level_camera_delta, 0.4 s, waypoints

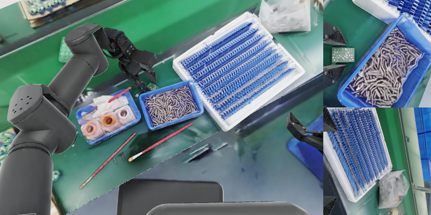R 407 632 178, -14 59 80, 99 1 16, 108. L -45 829 326, 42 87 -26, -53 0 -85, 40. Camera 854, 0 96 27, 100 0 0

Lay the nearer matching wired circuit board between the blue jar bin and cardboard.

L506511496500500500460
